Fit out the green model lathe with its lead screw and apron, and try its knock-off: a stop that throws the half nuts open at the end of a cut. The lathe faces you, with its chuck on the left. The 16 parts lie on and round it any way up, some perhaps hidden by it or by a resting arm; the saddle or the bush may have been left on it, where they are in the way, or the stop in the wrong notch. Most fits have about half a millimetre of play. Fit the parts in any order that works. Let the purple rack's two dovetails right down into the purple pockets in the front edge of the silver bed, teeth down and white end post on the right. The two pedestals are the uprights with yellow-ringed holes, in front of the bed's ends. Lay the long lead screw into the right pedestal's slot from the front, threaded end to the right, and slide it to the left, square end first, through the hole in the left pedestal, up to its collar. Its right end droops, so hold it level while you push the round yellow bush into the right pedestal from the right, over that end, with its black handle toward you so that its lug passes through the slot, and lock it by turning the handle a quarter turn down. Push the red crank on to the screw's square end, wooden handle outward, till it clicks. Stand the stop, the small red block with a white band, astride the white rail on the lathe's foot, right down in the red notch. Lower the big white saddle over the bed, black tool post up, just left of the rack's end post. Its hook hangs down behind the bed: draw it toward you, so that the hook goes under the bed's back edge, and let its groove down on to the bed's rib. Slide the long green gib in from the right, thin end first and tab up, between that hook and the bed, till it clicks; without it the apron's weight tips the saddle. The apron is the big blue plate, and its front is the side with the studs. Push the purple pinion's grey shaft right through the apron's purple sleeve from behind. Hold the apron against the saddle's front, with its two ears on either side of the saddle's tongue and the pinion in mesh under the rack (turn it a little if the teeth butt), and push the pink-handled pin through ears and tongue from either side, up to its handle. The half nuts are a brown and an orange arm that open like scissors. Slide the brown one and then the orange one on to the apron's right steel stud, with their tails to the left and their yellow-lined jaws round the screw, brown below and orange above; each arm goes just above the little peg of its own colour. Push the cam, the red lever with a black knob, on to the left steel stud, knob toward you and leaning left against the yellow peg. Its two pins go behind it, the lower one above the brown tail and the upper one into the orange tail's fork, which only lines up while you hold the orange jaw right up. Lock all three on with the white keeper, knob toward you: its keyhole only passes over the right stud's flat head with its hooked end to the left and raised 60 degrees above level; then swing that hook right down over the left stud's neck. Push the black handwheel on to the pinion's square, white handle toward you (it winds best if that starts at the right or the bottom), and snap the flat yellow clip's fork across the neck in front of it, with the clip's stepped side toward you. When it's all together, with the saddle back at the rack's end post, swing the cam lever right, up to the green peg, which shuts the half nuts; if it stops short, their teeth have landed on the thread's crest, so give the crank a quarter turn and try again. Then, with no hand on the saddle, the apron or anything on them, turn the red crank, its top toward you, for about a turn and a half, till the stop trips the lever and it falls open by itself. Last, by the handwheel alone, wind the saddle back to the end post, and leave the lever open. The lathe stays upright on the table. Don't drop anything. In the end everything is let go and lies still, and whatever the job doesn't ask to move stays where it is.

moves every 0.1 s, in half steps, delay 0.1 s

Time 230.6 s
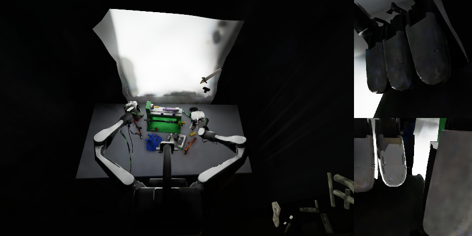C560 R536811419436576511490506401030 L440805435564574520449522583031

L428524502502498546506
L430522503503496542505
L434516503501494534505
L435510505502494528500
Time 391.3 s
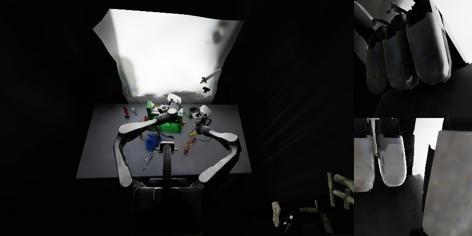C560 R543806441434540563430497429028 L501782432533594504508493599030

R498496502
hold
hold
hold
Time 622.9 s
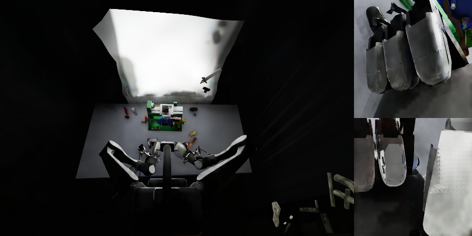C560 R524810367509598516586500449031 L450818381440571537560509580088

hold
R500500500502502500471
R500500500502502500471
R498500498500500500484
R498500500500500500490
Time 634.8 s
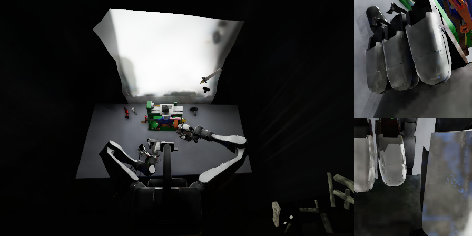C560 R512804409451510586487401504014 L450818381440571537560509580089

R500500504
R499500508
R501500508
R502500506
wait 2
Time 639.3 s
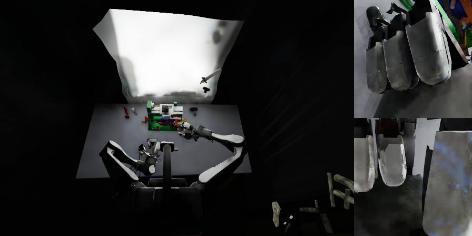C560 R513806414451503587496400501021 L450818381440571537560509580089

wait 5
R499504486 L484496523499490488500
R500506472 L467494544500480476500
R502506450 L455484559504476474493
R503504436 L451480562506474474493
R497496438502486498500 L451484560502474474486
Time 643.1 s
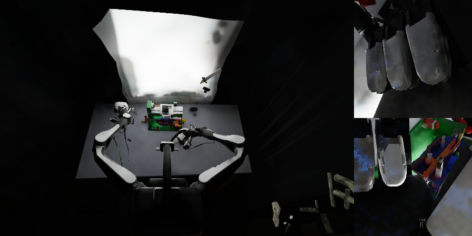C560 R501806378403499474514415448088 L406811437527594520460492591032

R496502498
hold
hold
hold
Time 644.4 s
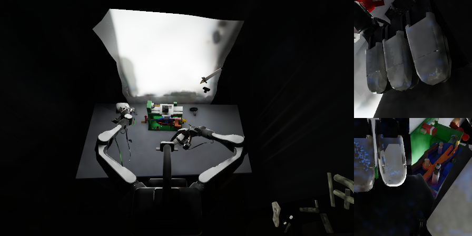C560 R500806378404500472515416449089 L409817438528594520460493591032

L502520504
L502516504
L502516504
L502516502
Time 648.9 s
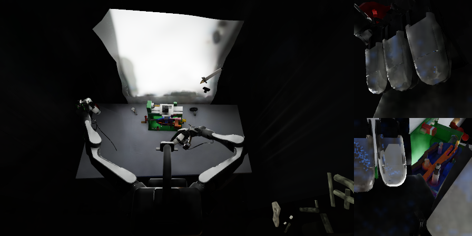C560 R500806378404500472515416449089 L367790433571559539438524575017

L568506477495502461490
L543506483496504478490
L543506483494504477490
L556508480492500471490
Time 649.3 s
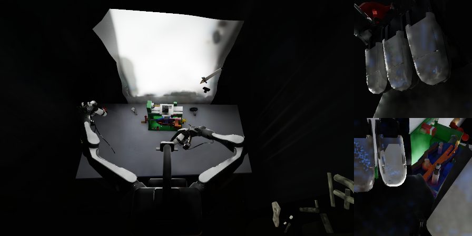C560 R500806378404500472515416449089 L379791430583543536447538575017

L548506482494500475490
L554510478492504475490
L562510475490502473490
L552508476490502477490
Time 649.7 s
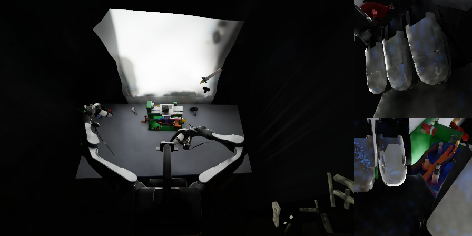C560 R500806378404500472515416449089 L390793427589529534455551573017

L556508474490504475490
L554506474490502475490
L550506476490500479490
L531504482493500485490
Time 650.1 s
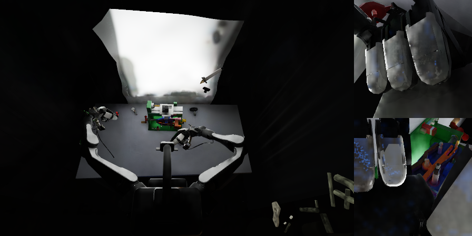C560 R500806378404500472515416449089 L400794422593516532465563570017

L525502486495500488490
L523502488493500489490
L523500488495500490490
L523500490497500490490
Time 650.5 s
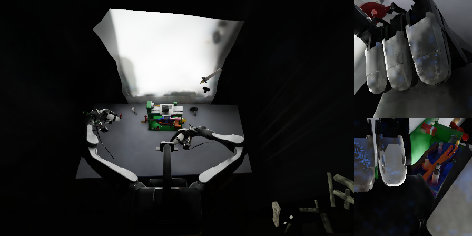C560 R500806378404500472515416449089 L405795420594510531470567568017

L519500491497500492490
L513500491494500494490
L513498493496500494490
L513500493496500494490
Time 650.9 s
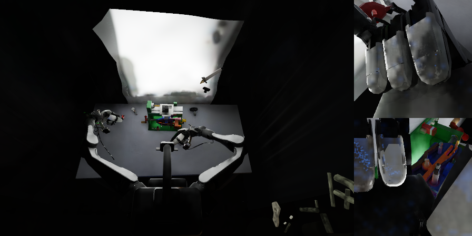C560 R500806378404500472515416449089 L408795419595506531474571566017

L515500493497500492490
L508500497
L504500498
hold
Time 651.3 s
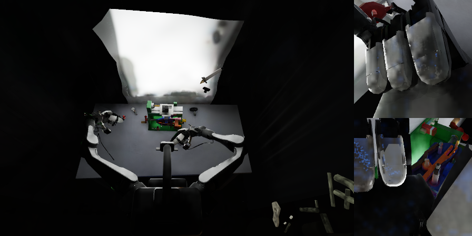C560 R500806378404500472515416449089 L410795418595504531476572565017

hold
hold
L527500488493498487490
L554502474486496475490
L550504472488500479490
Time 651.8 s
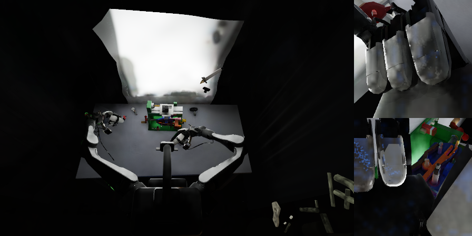C560 R500806378404500472515416449089 L413794416594497533480576562017

L555504466484500477490
L561500467480496470490
L542500473488498479490
L547502470486500479490
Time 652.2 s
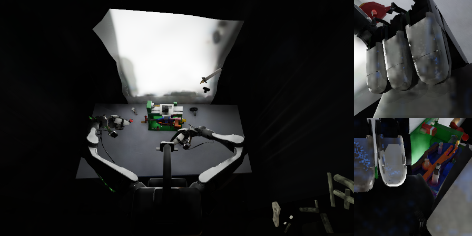C560 R500806378404500472515416449089 L424795411593485535494584553017

L557500466480496472490
L565498463477494466490
L569500459473494466490
L567500461472494468490
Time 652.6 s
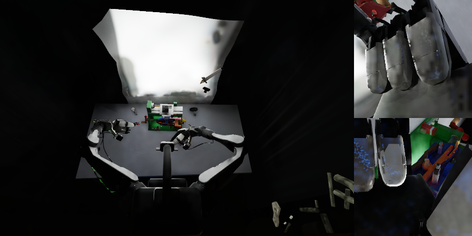C560 R500806378404500472515416449089 L434794405586473543508591541017

L565498463474494468490
L559496466474492468490
L557496468472490470490
L554496472472490470490
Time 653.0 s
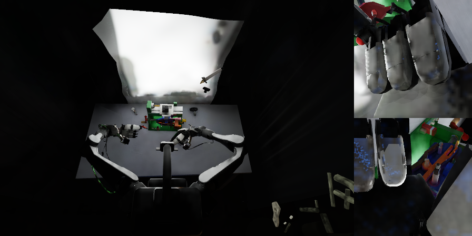C560 R500806378404500472515416449089 L445793400575464555526593526017

L554496474474490470490
L550498480474488472490
L548498482472486472490
L545500485472484472490
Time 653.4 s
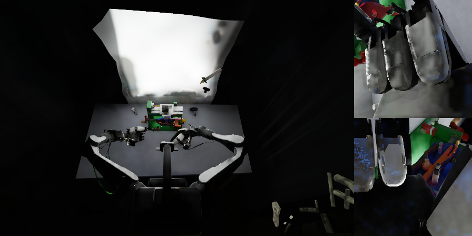C560 R500806378404500472515416449089 L454792398561461569542590513017

L545504487474484474490
L543508491474484476490
L541508493472482476490
L538508499474480476490
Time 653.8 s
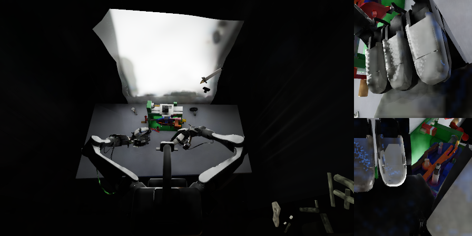C560 R500806378404500472515416449089 L461793397544466583557582504017

L538510501474480476490
L536516505474480478490
L532518504477484482490
L526514502483488487490
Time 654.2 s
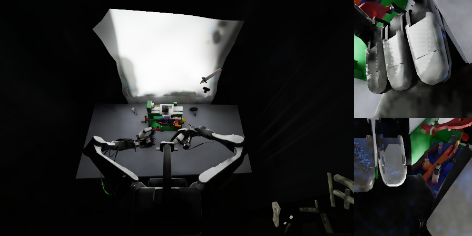C560 R500806378404500472515416449089 L466796399527476593568574499017

L520510504489490491490
L516508503490490493490
L514510505490492493490
L516510503490492493490
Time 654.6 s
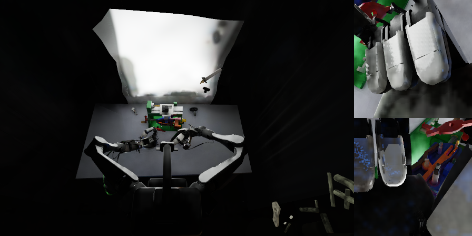C560 R500806378404500472515416449089 L468798400519482597571570499017

L516508505490492493490
L514506503492494495490
L510502501
L506500500
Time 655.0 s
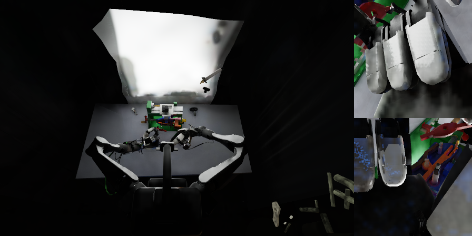C560 R500806378404500472515416449089 L470800401514486598573568499017

hold
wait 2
L501496508500506502490
L501494516502510506490
L498492520503510508490
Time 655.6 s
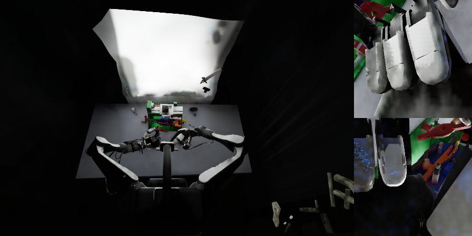C560 R500806378404500472515416449089 L472799401519488597573569495017

L492494521504506506490
L494494520504504504490
L499496518
L501494518
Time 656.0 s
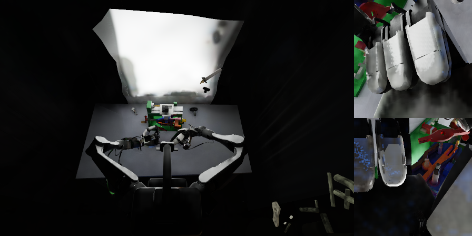C560 R500806378404500472515416449089 L471799405521487597570571494017

L501496514502502500490
L501498508
hold
hold
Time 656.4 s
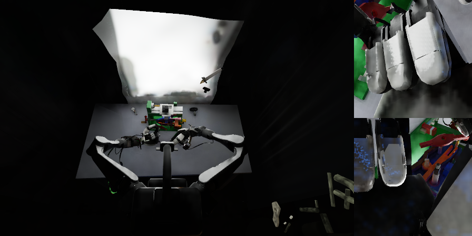C560 R500806378404500472515416449089 L471798407522487597570571494017

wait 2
L500502504504502500490
L499504508506504500490
L499504510
L499502508
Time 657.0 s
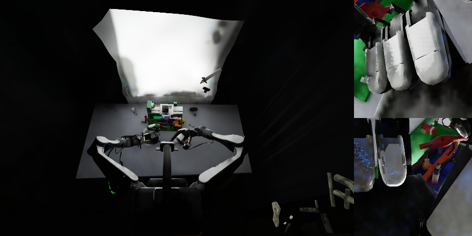C560 R500806378404500472515416449089 L471799408524485596570572494017

L498498506
L496498504500498502490
L496498502
L498500502
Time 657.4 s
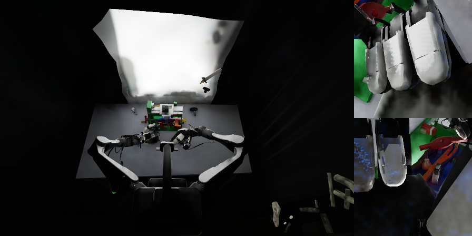C560 R500806378404500472515416449089 L471799409523485596569572495017

L498502500
L500504500500502498490
L500504502
L502504502500500500490
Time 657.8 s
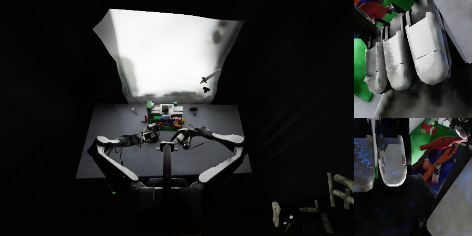C560 R500806378404500472515416449089 L471799409524484596570571494017

hold
L502502500
L502500502
L498498502
L498498504
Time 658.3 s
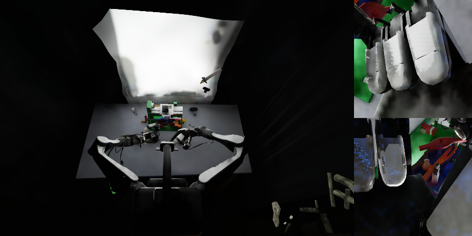C560 R500806378404500472515416449089 L471799409524484596570572494017

L500498506
L500498506
L500500504
L500500504
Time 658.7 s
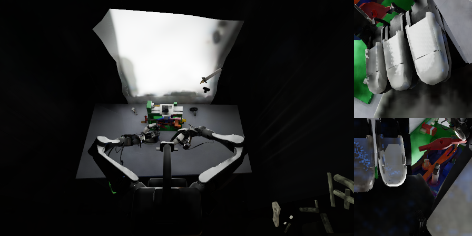C560 R500806378404500472515416449089 L471799409525485596570572494017

L498500504
L498500504
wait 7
L498504496502496500490
L495508490502494498490
L497508490
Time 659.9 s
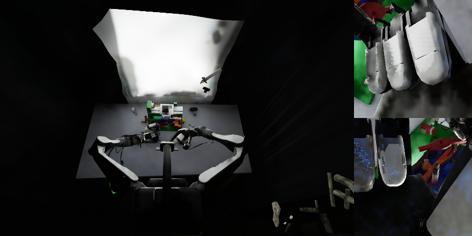C560 R500806378404500472515416449089 L471799409522482596570571497017

L498504496
L500500498502502502490
L500498496
L498498498
